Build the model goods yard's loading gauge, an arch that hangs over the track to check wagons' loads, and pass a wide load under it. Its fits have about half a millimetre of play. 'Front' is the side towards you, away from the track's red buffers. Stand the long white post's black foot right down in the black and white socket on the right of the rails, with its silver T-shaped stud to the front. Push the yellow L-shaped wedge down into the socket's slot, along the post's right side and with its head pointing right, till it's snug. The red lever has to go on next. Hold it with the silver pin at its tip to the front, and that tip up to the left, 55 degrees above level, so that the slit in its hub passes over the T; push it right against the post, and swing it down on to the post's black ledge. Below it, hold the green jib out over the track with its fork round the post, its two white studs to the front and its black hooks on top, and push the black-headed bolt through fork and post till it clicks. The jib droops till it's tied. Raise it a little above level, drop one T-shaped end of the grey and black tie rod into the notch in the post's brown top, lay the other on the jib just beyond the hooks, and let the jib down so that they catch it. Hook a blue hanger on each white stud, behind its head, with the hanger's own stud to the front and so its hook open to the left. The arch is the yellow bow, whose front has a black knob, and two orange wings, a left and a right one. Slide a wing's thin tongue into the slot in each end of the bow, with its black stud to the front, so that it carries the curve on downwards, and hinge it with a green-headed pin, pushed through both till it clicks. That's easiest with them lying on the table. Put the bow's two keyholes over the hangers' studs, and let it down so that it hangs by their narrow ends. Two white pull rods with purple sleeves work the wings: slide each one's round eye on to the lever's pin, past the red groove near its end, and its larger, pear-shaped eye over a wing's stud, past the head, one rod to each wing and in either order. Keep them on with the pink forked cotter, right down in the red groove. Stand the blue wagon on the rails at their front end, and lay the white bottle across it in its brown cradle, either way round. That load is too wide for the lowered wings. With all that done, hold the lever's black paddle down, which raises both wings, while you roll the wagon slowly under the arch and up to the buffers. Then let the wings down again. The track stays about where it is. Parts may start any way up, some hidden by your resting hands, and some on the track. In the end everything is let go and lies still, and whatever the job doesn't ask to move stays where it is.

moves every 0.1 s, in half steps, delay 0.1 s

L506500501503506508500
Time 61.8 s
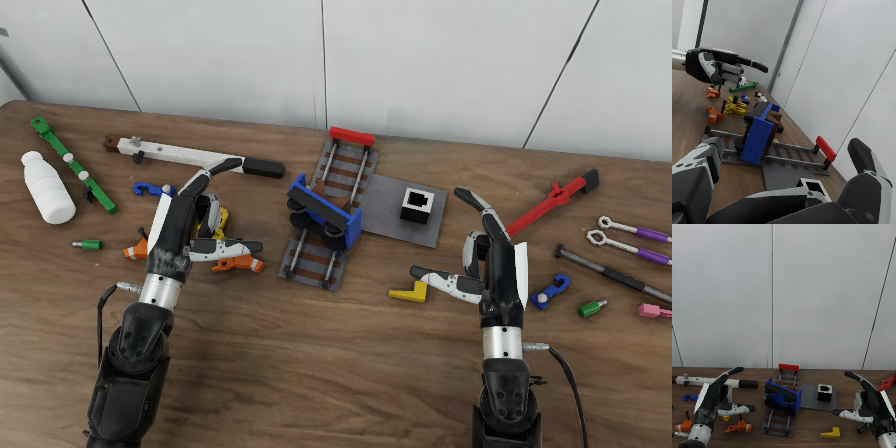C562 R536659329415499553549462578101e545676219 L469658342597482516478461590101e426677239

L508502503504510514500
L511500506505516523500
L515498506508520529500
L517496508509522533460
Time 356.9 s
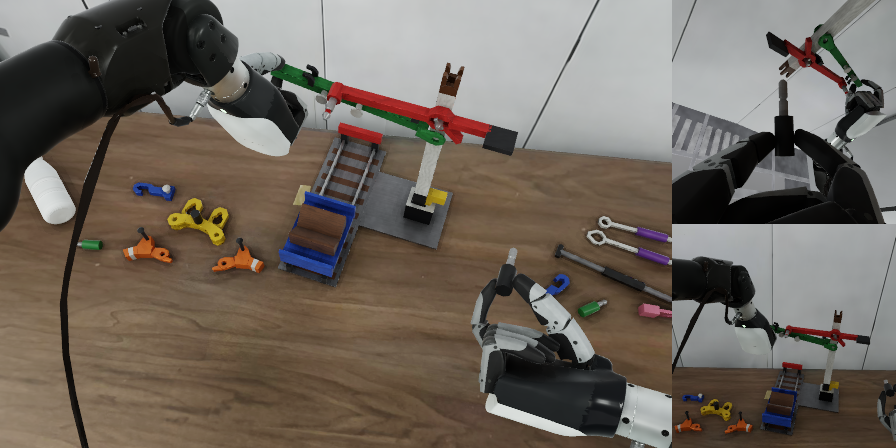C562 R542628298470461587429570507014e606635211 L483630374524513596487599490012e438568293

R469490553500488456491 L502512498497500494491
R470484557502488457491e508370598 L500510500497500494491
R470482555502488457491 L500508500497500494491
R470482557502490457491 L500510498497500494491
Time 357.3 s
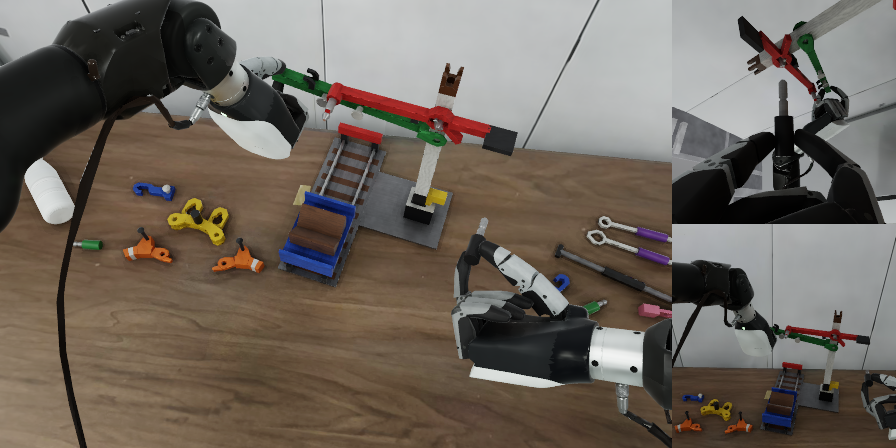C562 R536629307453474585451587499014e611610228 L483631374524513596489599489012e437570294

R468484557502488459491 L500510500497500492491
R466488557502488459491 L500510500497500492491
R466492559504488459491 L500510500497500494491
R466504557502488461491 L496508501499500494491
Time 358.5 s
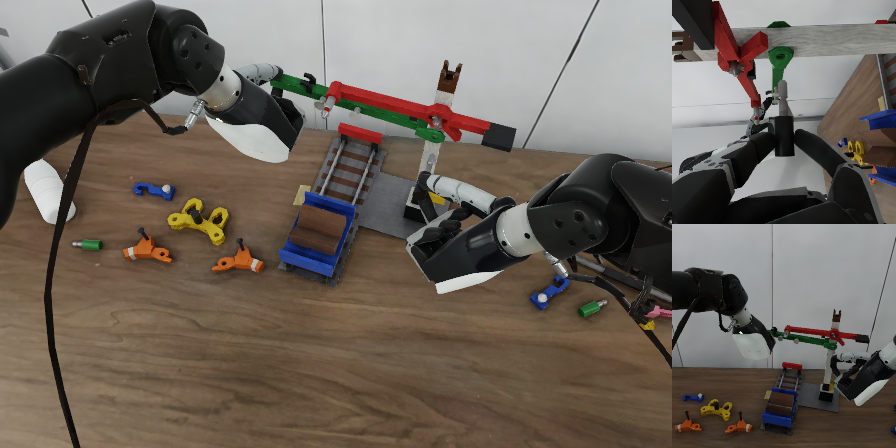C562 R525635331436507576504600495014e588575262 L483634374524514596496599487012e434573295

R503500518 L498504500
R504504514e481480509 L498504500
R503504510500500498491e481476507 L498504500499500496491
R503500506 L498504500
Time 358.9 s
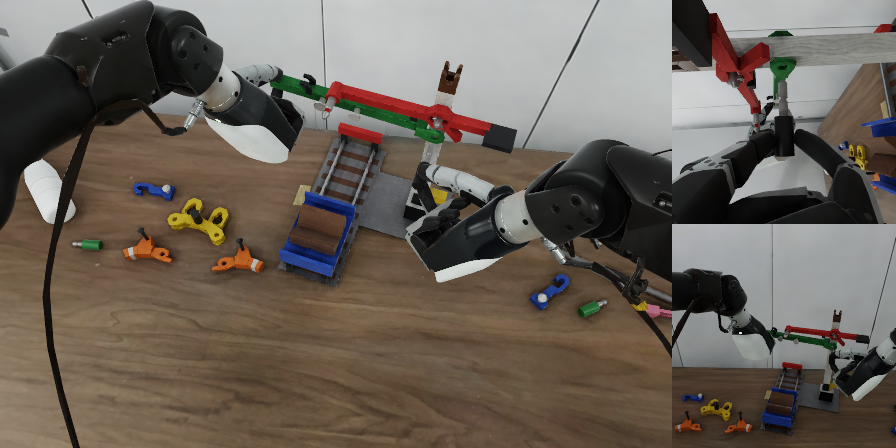C562 R526635333436508576505600494014e586573263 L482635374525514596496599486012e434573295

R501496504 L498504502499500494491
hold
Re494490501
Re494490501
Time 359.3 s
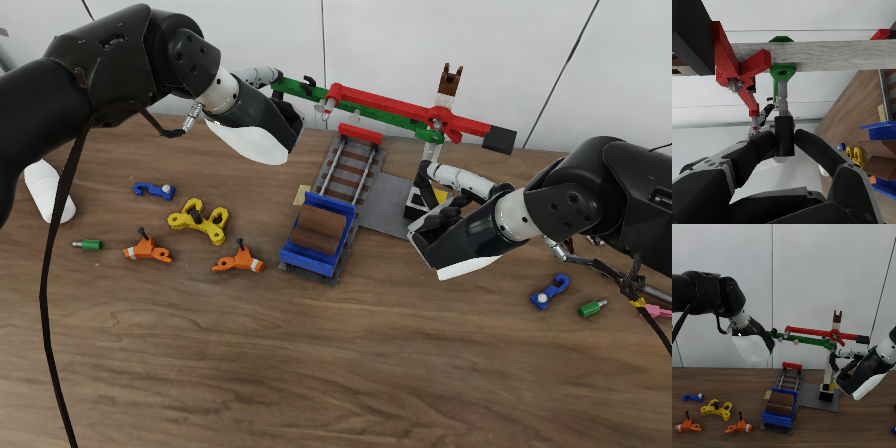C562 R526635334436508576506600495014e584571264 L483636374525514596498599486012e433574295

hold
hold
hold
hold
hold
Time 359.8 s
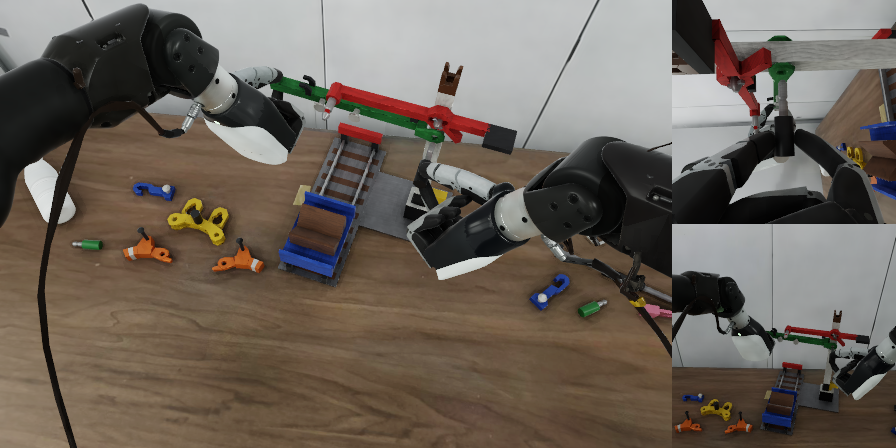C562 R526635334436508576506600495014e584570264 L482636374525514596499599486012e433574295

hold
R500498502 L500498498498498500491
R501498504 L499496496
R503498506 L497496496496498501491
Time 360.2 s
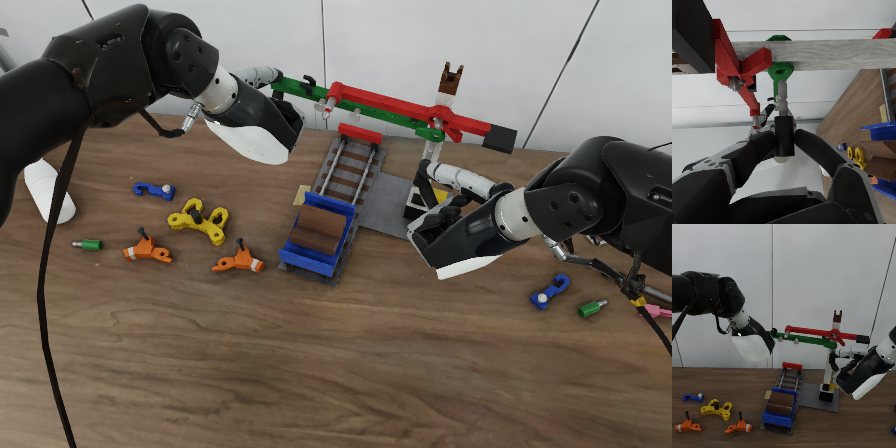C562 R526635334436507576505600495014e584570264 L483635374525514596500599485012e433574295

R503500506 L497498496
R503500506e488488504
R503500504e488486504
hold
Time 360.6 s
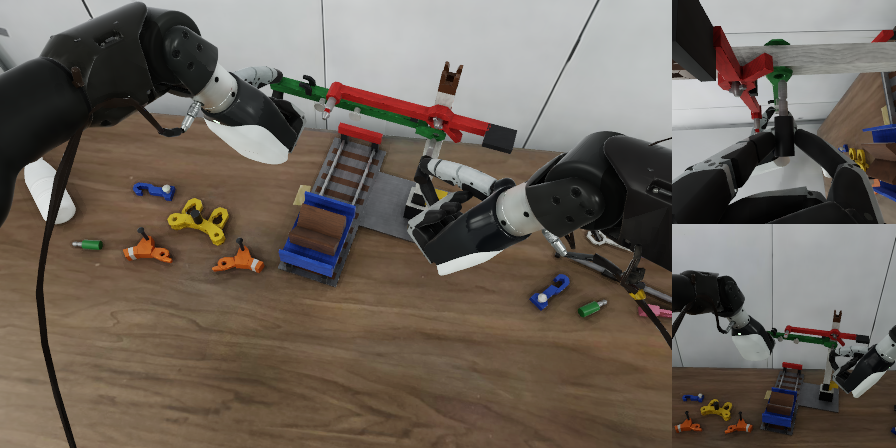C562 R526635335436507576505600495014e583570264 L483635374525515596500599484012e433574295

hold
hold
hold
hold
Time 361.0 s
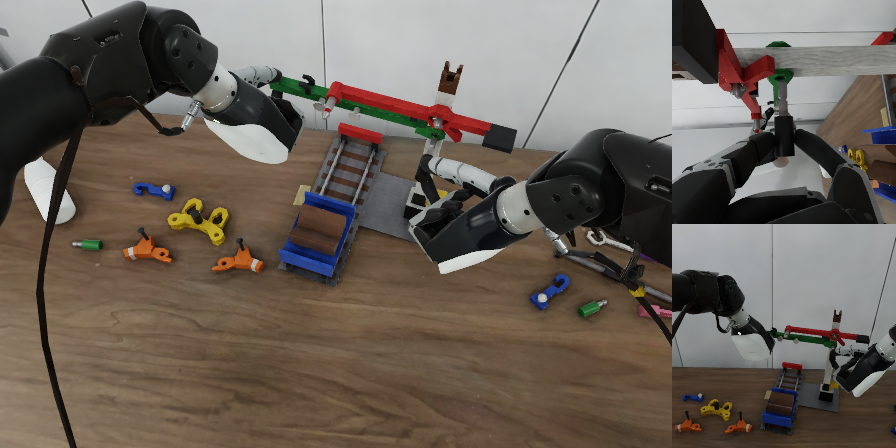C562 R527634335436508576506600495014e582569265 L482635374524516596500599484012e433574295

hold
R500500502
R503500504
R503500506
R503502506
R503502506
R503502506498500500491
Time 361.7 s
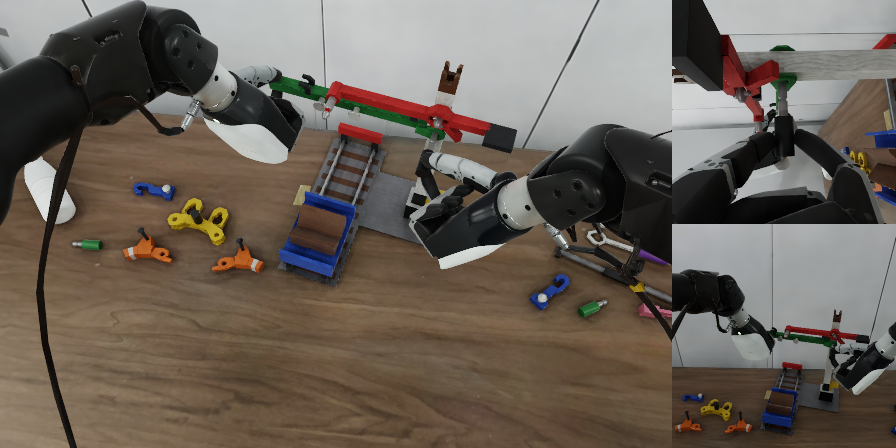C562 R527634337436507576505600496014e582569265 L482635374524516596500599484012e433574295

R505504505
R505506505
R505506505
R505506505
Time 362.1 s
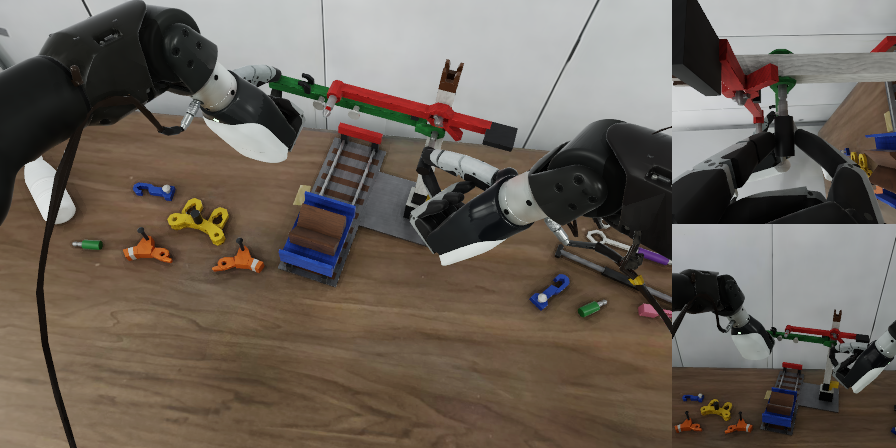C562 R527634338436507576505600495014e581569265 L482635374524516596500599484012e433574295

R505506505
R507506507e491498505
R507508507e491498505
R500500500500500500491
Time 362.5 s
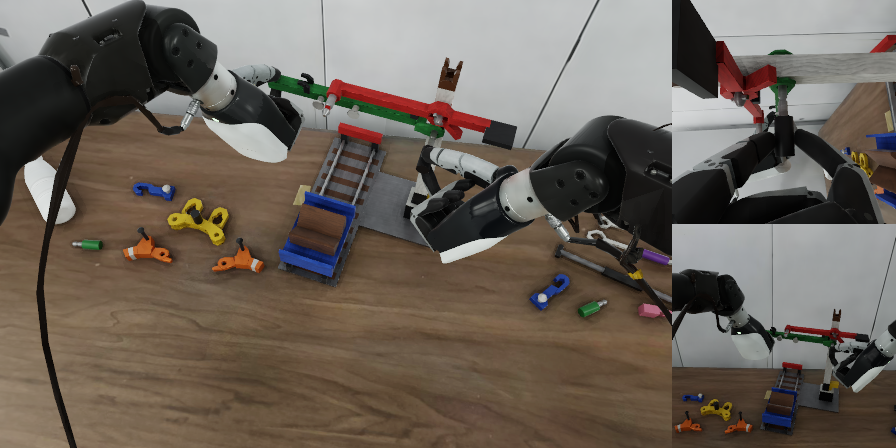C562 R527634338435507575504600495014e581569266 L482635374523516596500599484012e433574295

R500500500
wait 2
R504506499 L500504498
R506508499 L502506498
R506508499 L501510496
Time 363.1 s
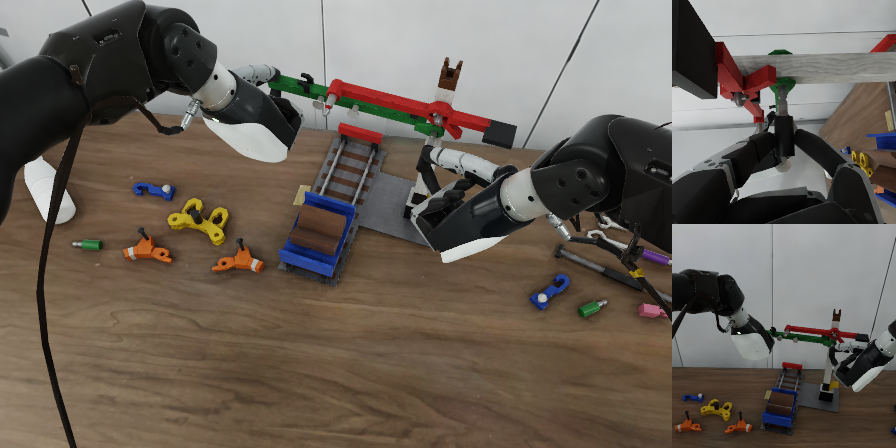C562 R527634338435507576504600495014e580569266 L482635374523515596500599484012e433574295

R506510499 L501510496
R506508499 L503508495
R508506497 L503504495
R506504499 L504502497
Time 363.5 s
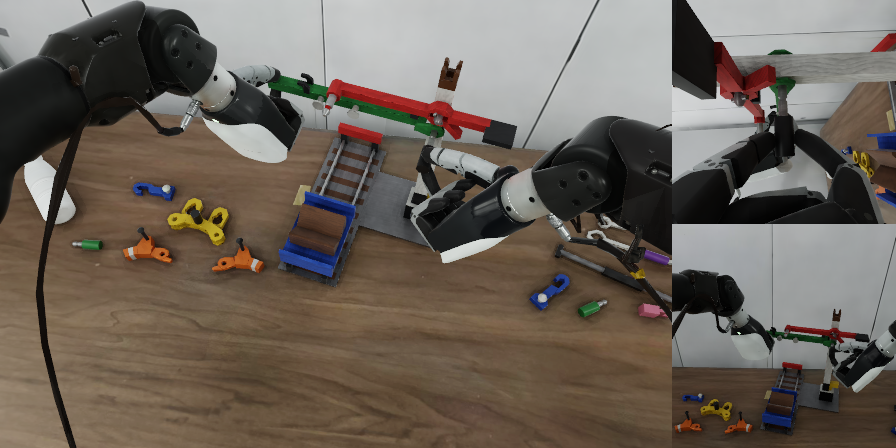C562 R527634338435506575503600495014e581569266 L482635374523515596500599484012e433574295

R506504499 L504502497
R504502499 L502500498
R502502502 L500500500
R502504502 L498502500
R500504502 L496502501
R500506502 L498504500
R500506502 L498506500
R502506502 L502504498
R504506499
R504506499
R504506499
R504504499
R504504499
R504504499
R504504499
R504504499
R502504500
R504504499
R504502499
R506502499
R506504497
R506502497
R506502497
R506502497
R506504497
R504502497
R504502497
L501496504
L498498502
